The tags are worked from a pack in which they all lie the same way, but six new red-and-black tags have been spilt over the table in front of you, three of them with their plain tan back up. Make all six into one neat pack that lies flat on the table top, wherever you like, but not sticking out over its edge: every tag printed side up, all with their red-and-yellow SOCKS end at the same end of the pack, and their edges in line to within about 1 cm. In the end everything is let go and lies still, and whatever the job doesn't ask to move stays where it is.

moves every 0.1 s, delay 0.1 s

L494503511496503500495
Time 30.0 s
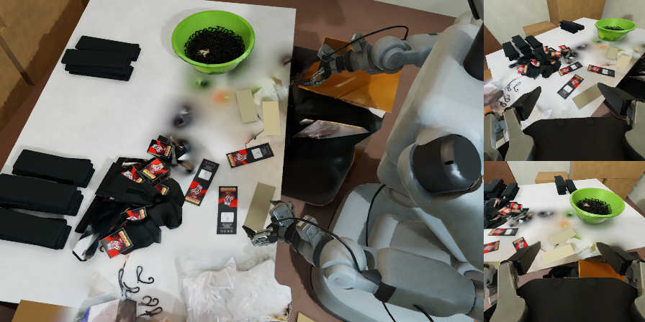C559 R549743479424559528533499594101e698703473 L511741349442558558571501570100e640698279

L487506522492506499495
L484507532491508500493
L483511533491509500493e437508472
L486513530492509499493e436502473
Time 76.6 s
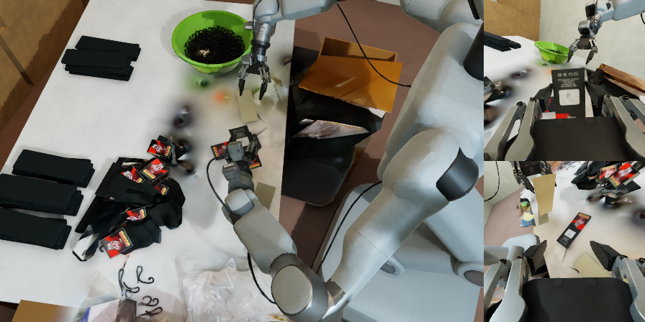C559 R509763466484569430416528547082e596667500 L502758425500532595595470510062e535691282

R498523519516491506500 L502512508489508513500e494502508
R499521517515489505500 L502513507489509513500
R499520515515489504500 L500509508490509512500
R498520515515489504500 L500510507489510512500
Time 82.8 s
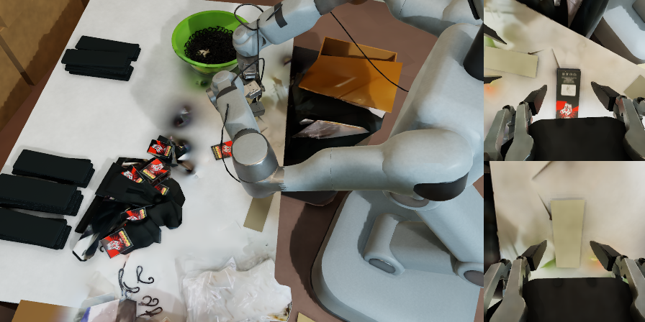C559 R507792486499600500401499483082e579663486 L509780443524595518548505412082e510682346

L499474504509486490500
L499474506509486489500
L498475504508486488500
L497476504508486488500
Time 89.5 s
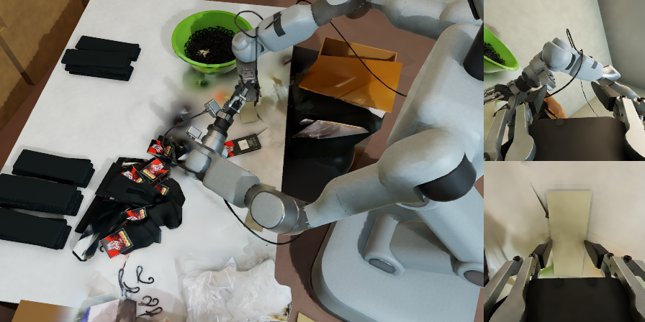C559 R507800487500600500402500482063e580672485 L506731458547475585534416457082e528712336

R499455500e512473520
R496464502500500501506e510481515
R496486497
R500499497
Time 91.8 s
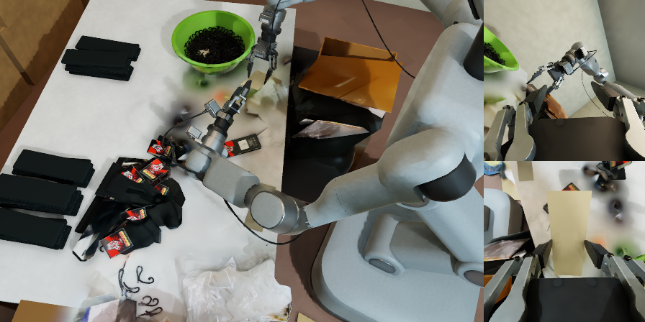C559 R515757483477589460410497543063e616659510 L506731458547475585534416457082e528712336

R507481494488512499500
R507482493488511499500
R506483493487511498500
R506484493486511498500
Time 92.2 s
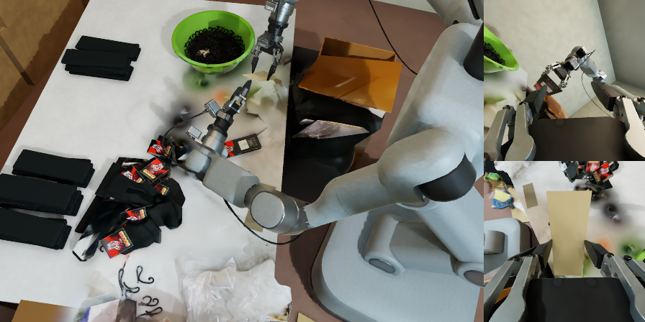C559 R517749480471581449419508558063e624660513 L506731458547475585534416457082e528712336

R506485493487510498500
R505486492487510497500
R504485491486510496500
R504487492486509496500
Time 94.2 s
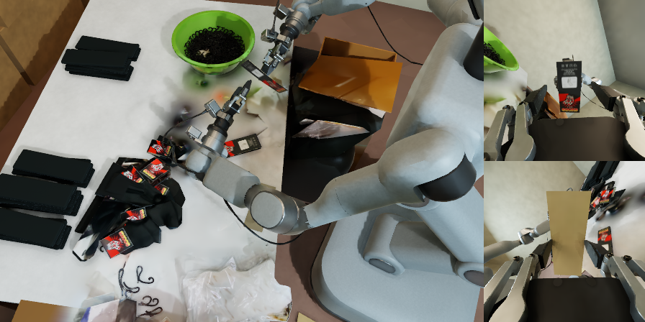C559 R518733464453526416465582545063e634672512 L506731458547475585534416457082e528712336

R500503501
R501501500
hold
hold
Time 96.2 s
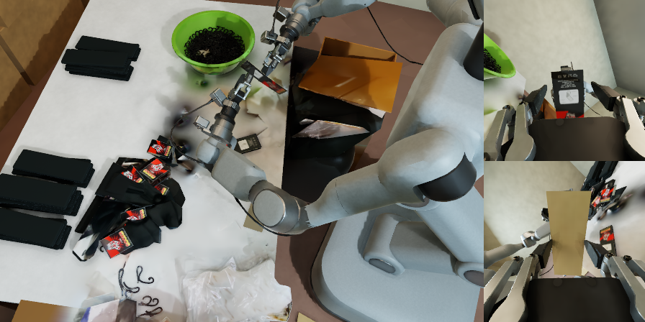C559 R518734463453525416467584543063e633672512 L509726468541472587533416457082e529713337

L503499504e496496499
L502500501e495495499
L502503500
L501501501500500500476
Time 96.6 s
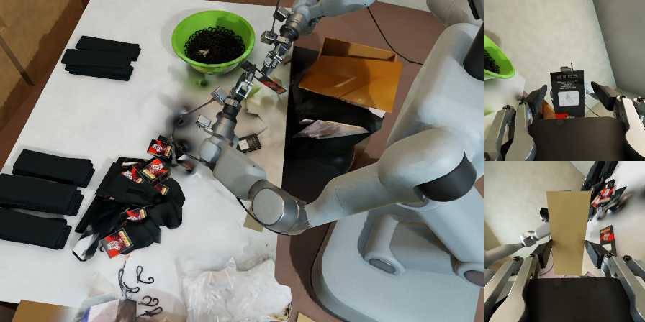C559 R518734463453525416467584543063e633672512 L510726469540471587532416457082e529713337

L500501501500500500476
L500501500500500500483
hold
hold
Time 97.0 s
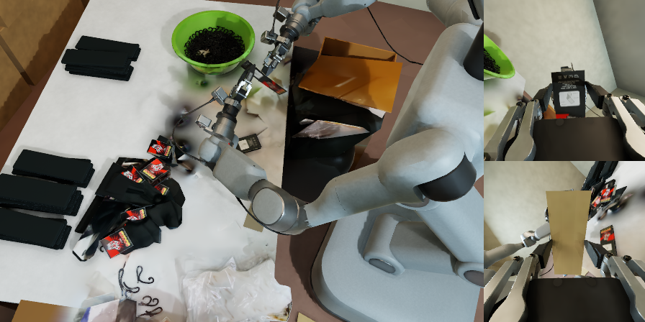C559 R518733463453525416467584543063e633672512 L510726470540471587533416457063e528713337

hold
L500500500500500500506
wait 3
R500500501500500500520
R500500501500500500520
R503498505500499500515
R506496509500499501505
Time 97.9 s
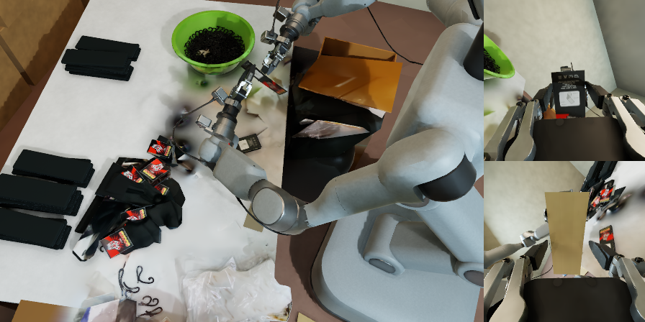C559 R518734464453525416467584543080e633672512 L510726470540471587532416457063e528712337

R510493521 L497504495498499505500
R515491529e506486503 L494508490496498509500
R516490534e506485504 L493512487495498513500e488486483
R516489533 L496515488495499515500e488485485
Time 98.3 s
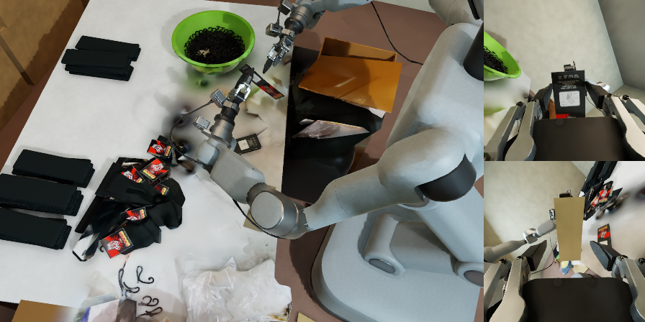C559 R523731472453525415466584543082e635670513 L508729467540478589541417461063e527711333

R512492524 L499512492496500511500
R509494520 L498514493496500512500
R510493518 L498519492494500516500
R506495514 L495521490493501518500
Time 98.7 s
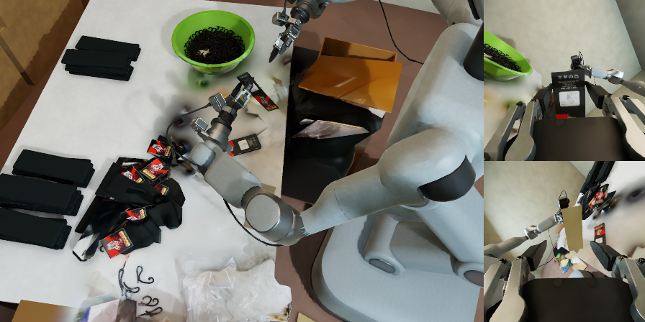C559 R529728482453525415466584543082e637667514 L507735463543492590556425467063e524706328

R501497506 L497520491494501518500
Re495493501 L498519493494502518500
R500498499e495492501 L499520492494503518500
L498518494494503518500
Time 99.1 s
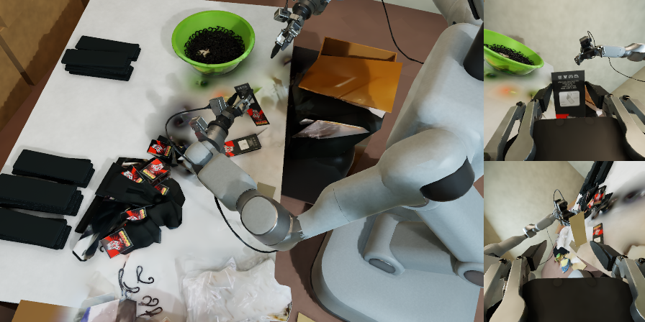C559 R530728484453525416467584544082e637665514 L505745459544512589574439472063e521702324

L498519494494503518500
L499517494494505517500e497494497
L499518494494505517500e497494498
L497515496495505516500
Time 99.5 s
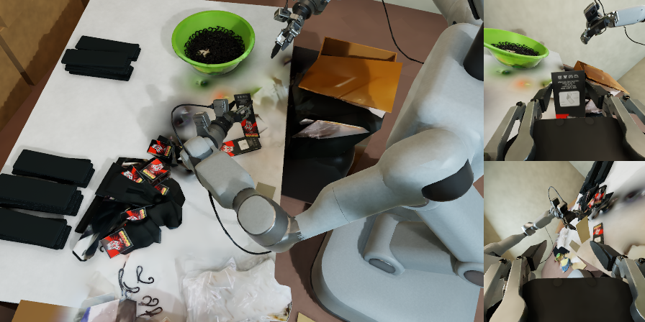C559 R530728484453525415466584543082e636665514 L504753456543532584586457472063e518698323

Re495493501 L499516496494506517500
Re495492501 L499516496493507517500
L500515496494508516500
L499514497494508516500
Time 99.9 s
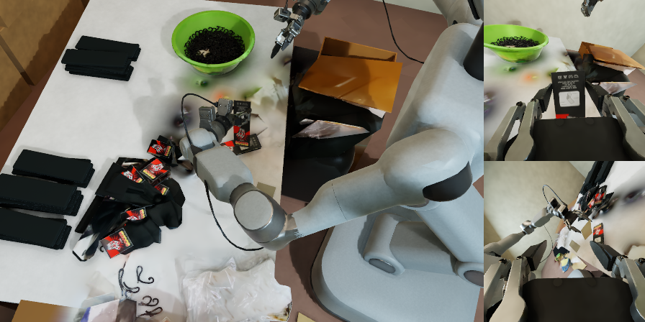C559 R530727484453525415466583543082e635663514 L503761454541549577591476467063e516693323

L500515497493508516500
L501513498493509515500
L501513498493510515500
L500514498493511514500
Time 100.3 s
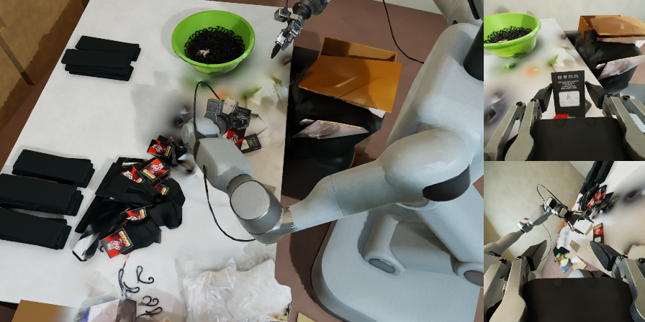C559 R530728484453525415466584543082e635663514 L502767451536566566590493458063e513689326

L501513499493511514500e496494514
Re496494500 L500513498493511514500e496494515
Re495494500 L501511499493511513500
L501510499492512512500
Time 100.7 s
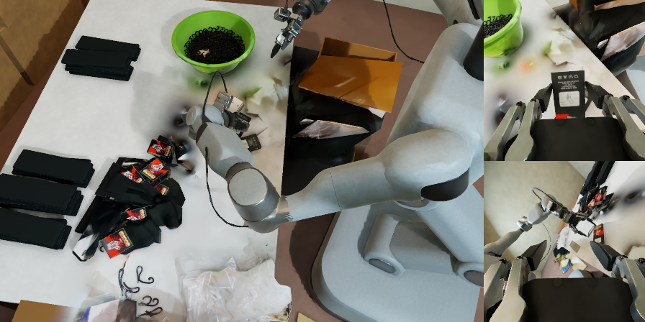C559 R530727484453525415466584543082e634662514 L501773450531579553583506444063e511685331

L502511499492513512500
L499511498492513512500
L499511497491513511500
L498510498491513510500
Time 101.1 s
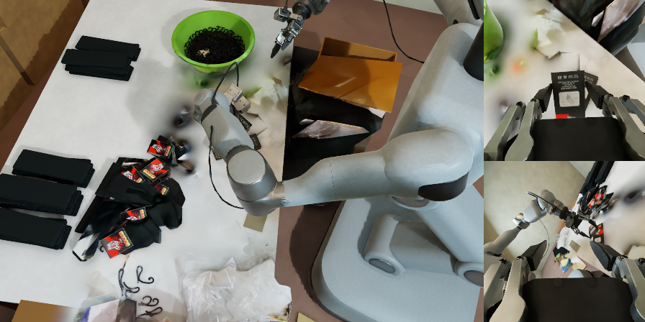C559 R530728484453525415466584543082e634661514 L501778449525589538569511429063e509681340

L498509499491513510500
L498509499490513510500
L499508499491512508500
L498505500494508506500e503500517
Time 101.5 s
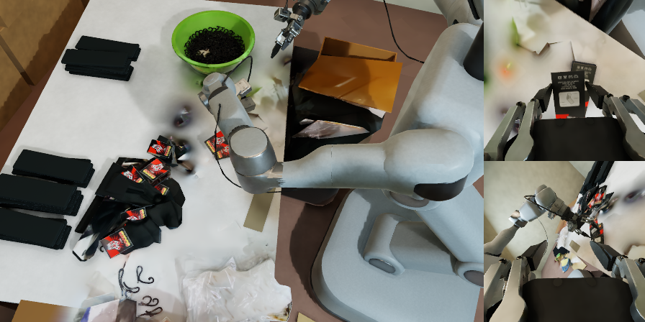C559 R530728484453525415466584543082e634661514 L501782448518596522553509416063e509677350

Re496495500 L496505498494508505500e504501516
Re496494500 L500506500493510505500
L501505501494509505500
L499504500494508504500
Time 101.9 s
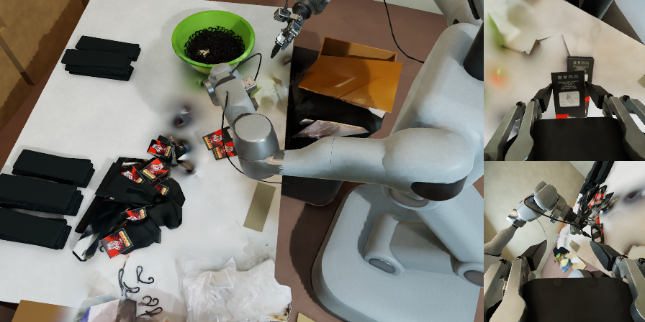C559 R530727484453525415466583543082e633660514 L501784448512599511541505409063e511676358

L497504499493508504500
L498502501496505503500
L498501501
L497501499
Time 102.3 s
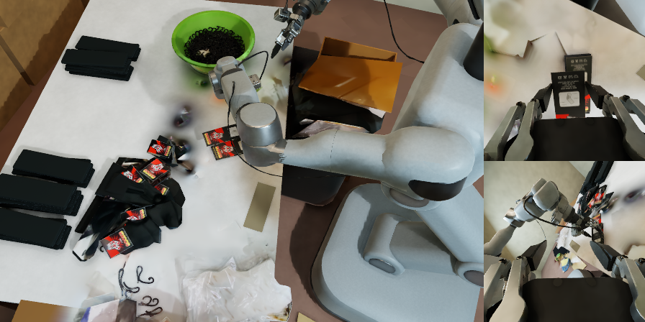C559 R530728484453525415466584543082e633660514 L501785448509600503533500405063e512675365

hold
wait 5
L511503496
L523506491
L529517488
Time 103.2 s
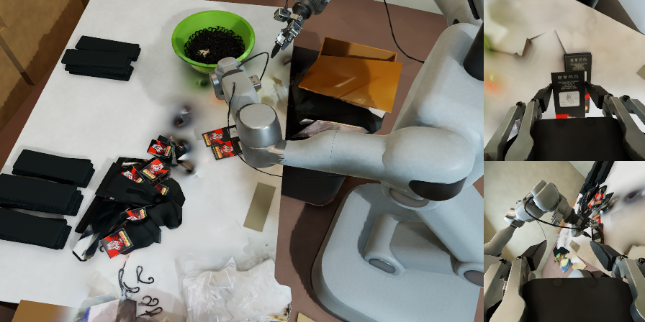C559 R530728484453525415466584543082e633660514 L502786447508600503534500406063e512676364

L529525489500502499500
L519523492
L510516496
L503508500e503510499
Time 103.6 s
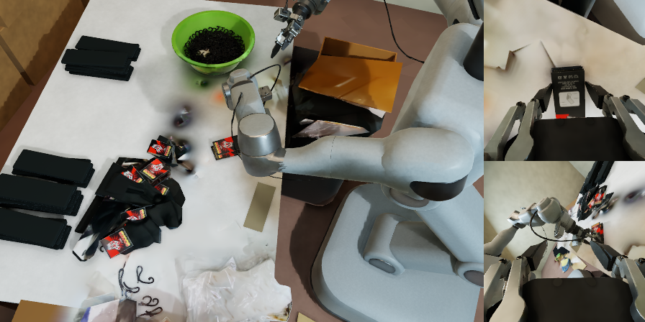C559 R530727484453525415466584543082e633660514 L510793443508600503532500405063e512679360

L501503500e502508498
L502500500
hold
hold
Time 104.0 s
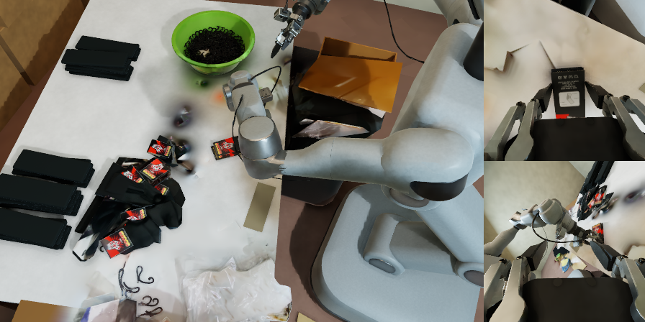C559 R530727484453525415466584543082e633660514 L510795443508600503532500405063e513681360

hold
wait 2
L501500500500501500520
L501500500500501500520
L501497500500500500515
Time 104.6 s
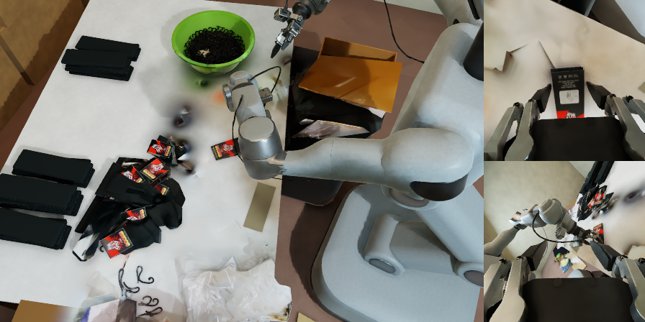C559 R530727484453525415466584543082e633660514 L510795443508600503532500405078e513681360

L501494500
R494497487495501498500 L500481501
R489493475490502497500 L499470502
R487498465488501496500 L499471498501497501500
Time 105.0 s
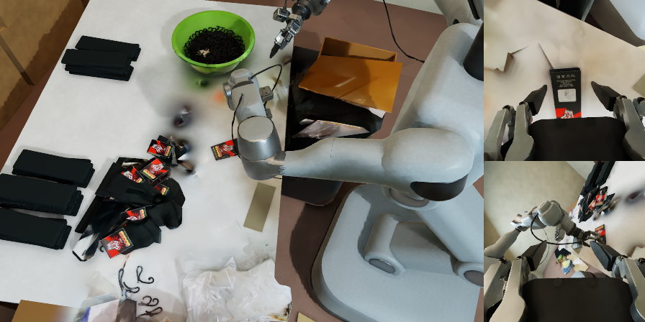C559 R527725480452520415468587538082e632661514 L511789442509600502532499405082e511679357

R487504465488501496500 L500478492501494500500
R487507464488500495500 L503482488501494500500
R493506477493500497500 L501488494501497500500
R492506478493500497500 L504492487502495500500e497500478
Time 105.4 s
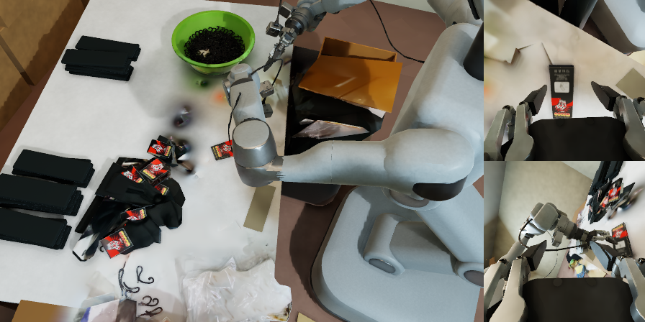C559 R522726468452510413473593526082e628665513 L511783439508600503539500408082e509675351

R488506474490501496500 L504494475501490500500
R487509464488500495500 L506495467501489499500
R493507477493500497500 L507496482502494499500
R493507478493499497500 L506498482502494499500
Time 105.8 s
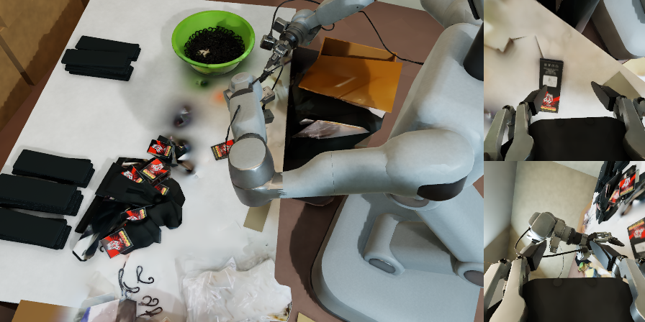C559 R517727458451500413477596513082e623670511 L512780429507600506551501414082e508675339

R487506474490500497500 L506500477501491499500
R486508465488499496500 L505502468501489499500
R493507479493499497500 L506501482501494500500
R492506480493499497500 L506501482501494499500
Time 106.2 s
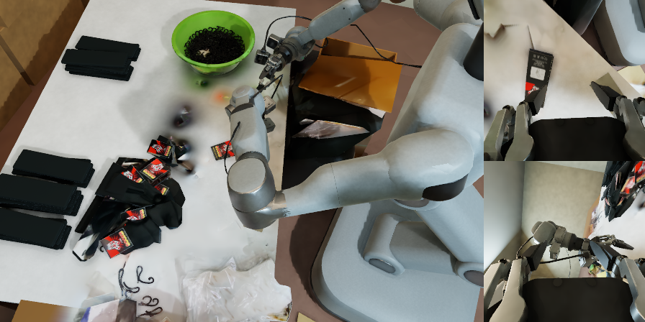C559 R513729447452491413480598501082e616676507 L513781419507599508561502421082e508676328

R487505475490499497500 L506502478502491499500
R486508465488498496500 L504505469501488499500
R492507480493499497500 L506503482501494499500
R492504484494499497500 L506503481501493499500
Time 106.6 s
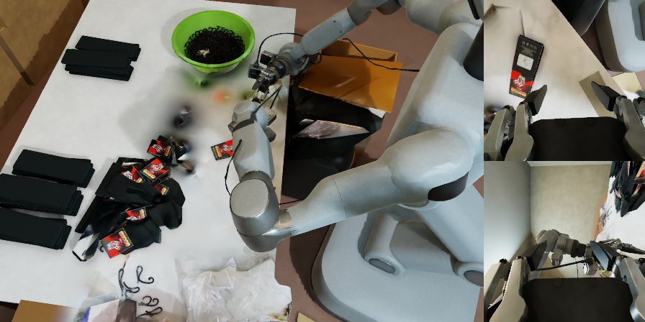C559 R508731436453481414485598487082e609684502 L515782409507599510571502430082e511677315

R488501481492499497500 L505505473502488499500
R491502477493499498500 L505506472501489499500
R497504490497500499500 L507507473501489498500
R500503500 L507507472502487498500
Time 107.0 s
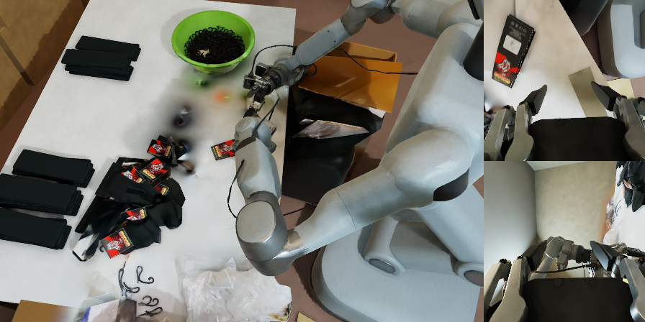C559 R504731430453475415487597478082e606687499 L516784399507599514582502442082e515677304

L505507474501490499500
L504507477500492499500
L502506481501491499500
L501507480501492499500
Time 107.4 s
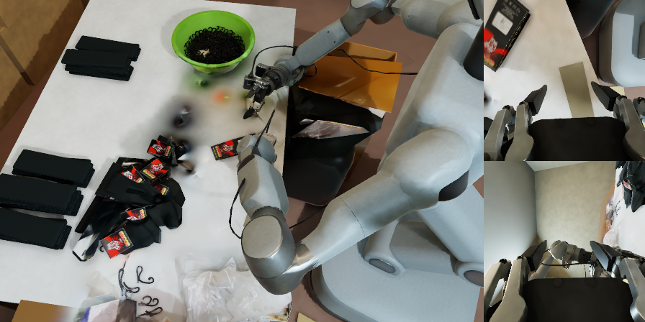C559 R504731430453475415487597478082e606688498 L518787391507598516589501454082e517674297

L502505485501494500500
L503504491500496500500
Re495496499 L503504494500496499500e500495497
Re495496499 L500504494500497500500
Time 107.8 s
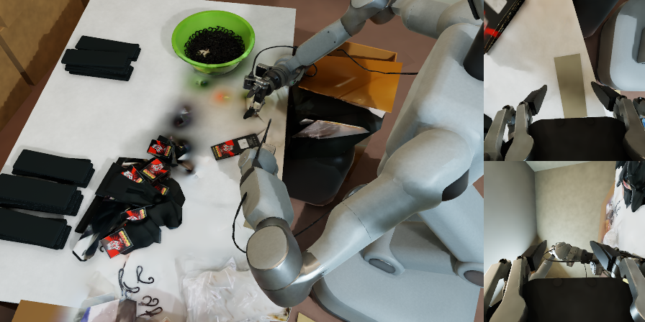C559 R504731430453475416488597478082e606688498 L519789385506598517592501462082e519672292

L499505494501497500500
L501505495501497499500
L502505495500497499500
L499504496500497500500e498493501
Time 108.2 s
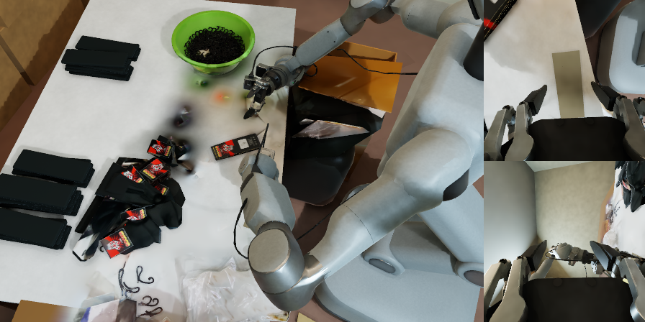C559 R504731430453475415488597479082e605687498 L519791383507598518594500466082e520672290

L499504495500497500500e497492501
L498502496
L498501499
L498500501
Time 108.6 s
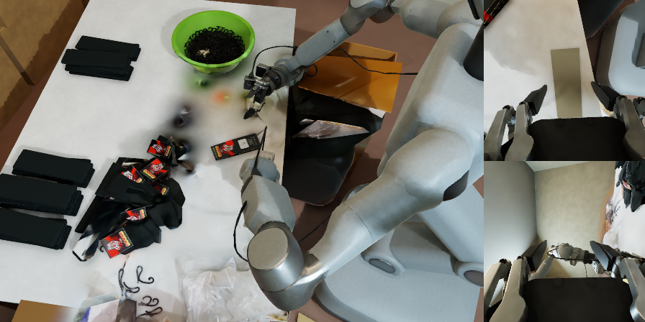C559 R504731430453475415488597479082e605687498 L520792382506598518595500469082e520670290

L498500501
L498500500
L498500500
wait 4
L500502501
L500505501
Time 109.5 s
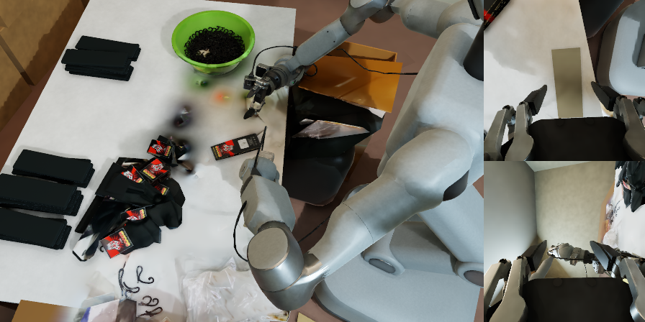C559 R504731430453475415488597479082e605687498 L519792382506598518595500469082e520670290

L501505501
L502506500
L502507500e495495507
L502507500e494493508
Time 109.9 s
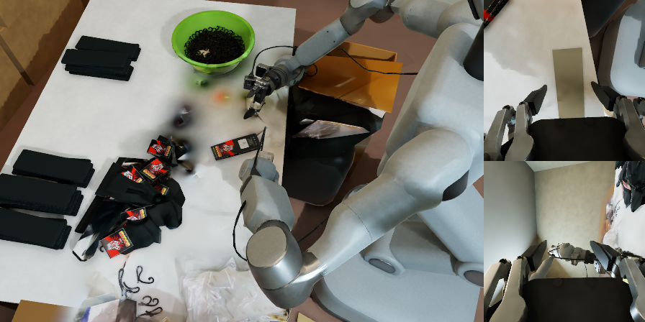C559 R504731430453475415488597479082e605687498 L519794383506598519595500469082e519671292

L500506499
L500506500
L501505500
L502506499
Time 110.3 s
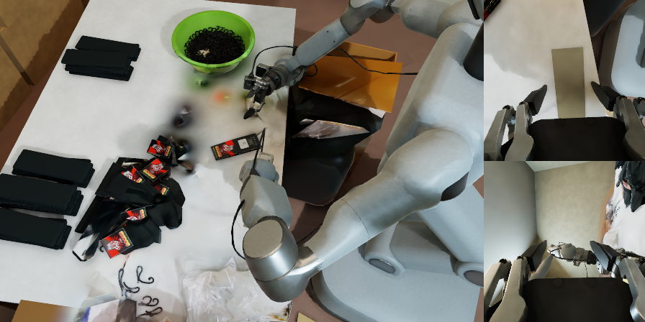C559 R504731430453475415488597479082e605687498 L519796383506598519595500469082e517670294

L502507500e494494508
L502506500e493492509
L499505498
L499506499
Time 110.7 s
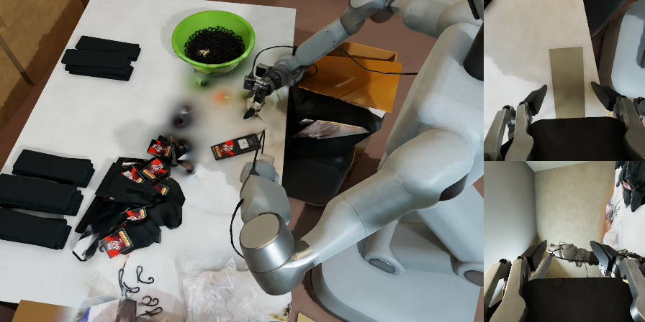C559 R504731430453475415488597479082e605687498 L519798383506598519595500469082e516669296

L500506499500499500500
L502505499
L502504499e494492508
L501503500e493490510
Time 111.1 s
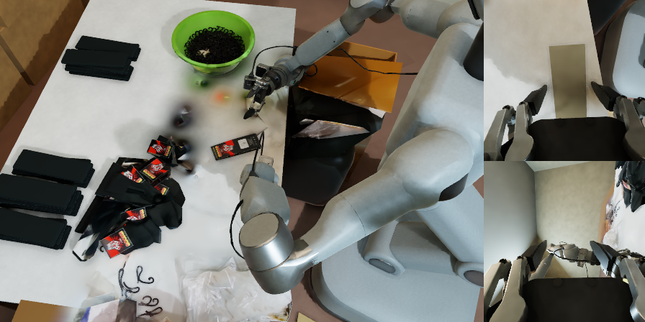C559 R504731430453475415488597479082e605687498 L519800383506598519595500470082e515669297

L499502498
L499503499
L500503500
L500500500
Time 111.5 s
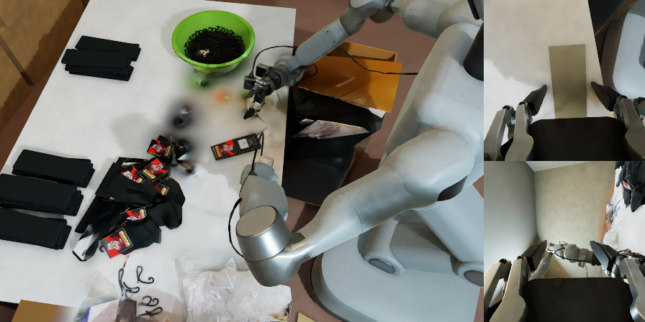C559 R504731430453475415488597479082e605687498 L519801383506598519595500470083e514667300

L500500500
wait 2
L500500500500500500489
L500499500500500500489
L500499500500500500479
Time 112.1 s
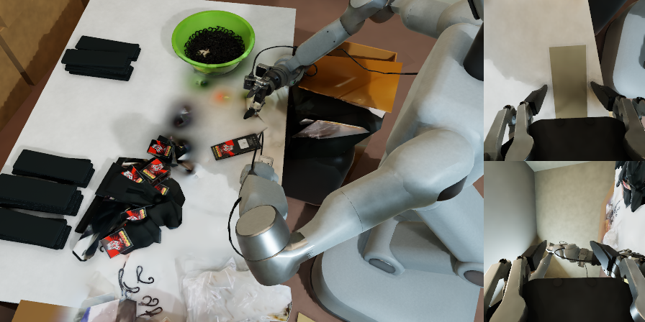C559 R504731430453475415488597479082e605687498 L519800383506598519595500470078e514667300

L500499498500500500484e496491505
L501497498500500500490e496488506
L501495497499501500495
L502474500500501500495
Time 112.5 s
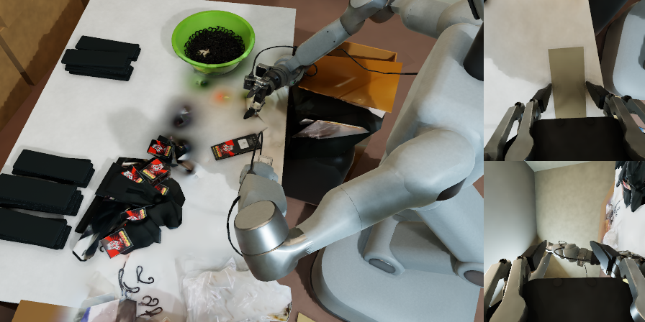C559 R504731430453475415488597479082e605687498 L519799383506598519595500470065e513663301

L502455501500500500495
L501467503501500500505
L502487505
L503499500
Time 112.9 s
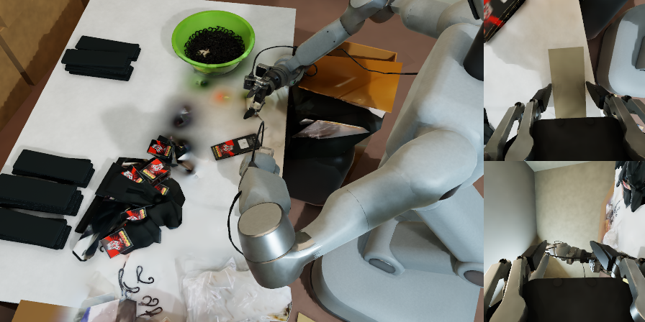C559 R504731430453475415488597479082e605687498 L518788383505598519595500470065e514658297

L502499500
L502499500
L502499500
hold
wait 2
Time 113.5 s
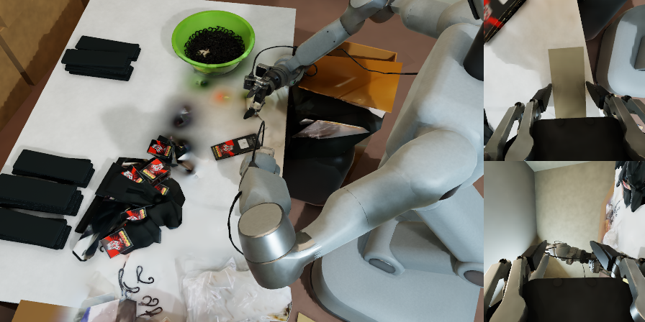C559 R504731430453475415488597479082e605687498 L519788383506598519595500470065e515658296

hold
L500490502503496498500
L499479504505492497500
L495469509508488495500
L494464514510486493500
L492464515510485492500e514489479
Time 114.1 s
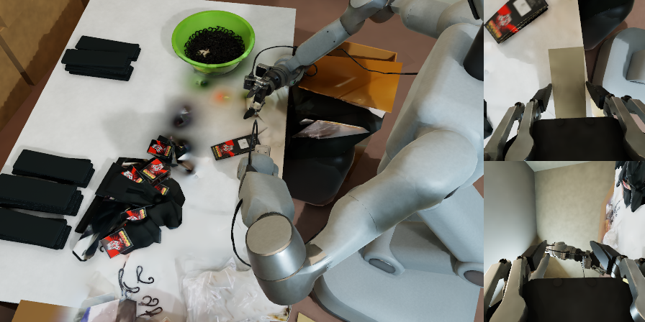C559 R504731430453475415488597479082e605687498 L519779385510596528598495483065e518656289

L493466516510486492500e512490483
L492468515509486492500
L492469514509486491500
L491470516509486491500
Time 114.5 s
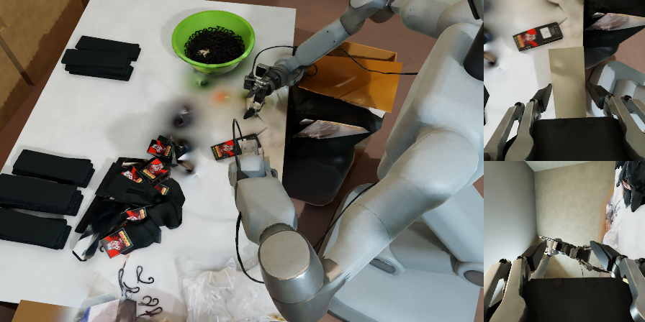C559 R504731430453475415488597479082e605687498 L517766391515589543598483502065e524653282

L491472515509486490500
L490474514509487490500
L491475513508487489500
L492477513508487488500
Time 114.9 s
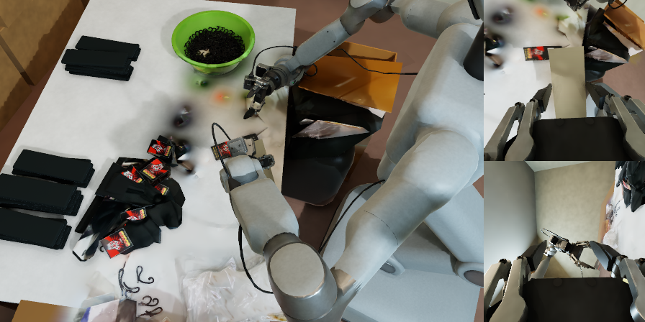C559 R504731430453475415488597479082e605687498 L515753398519579559591464519065e528653277

L492478513508488487500
L492480511507489487500e501497499
L491481511507489487500
L492483511507489486500
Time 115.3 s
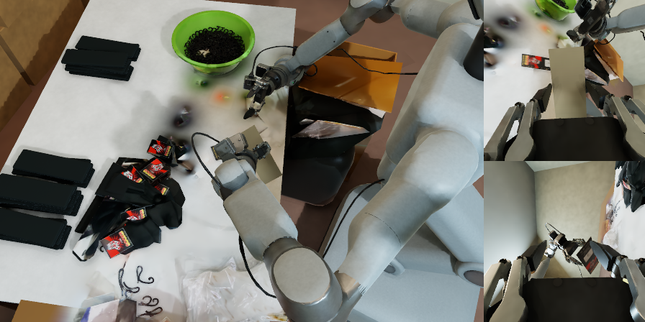C559 R504731430453475415488597479082e605687498 L513743404523567571578444528065e529653276

L493484511507489486500
L494486510507490485500
L494486510507491485500
L494488510506492485500
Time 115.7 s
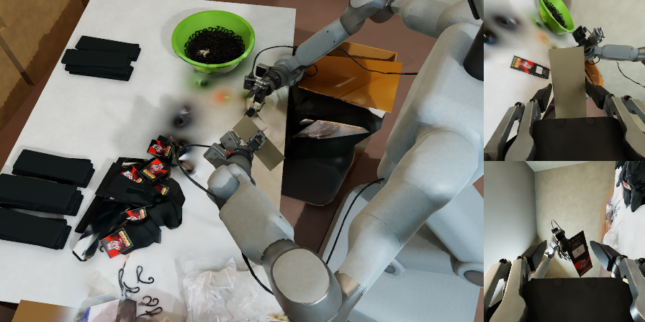C559 R504731430453475415488597479082e605687498 L512737408525555580562428531065e529653276

L495488510506492484500
L496490509506493483500
L496492509506494483500
L497494509506494484500
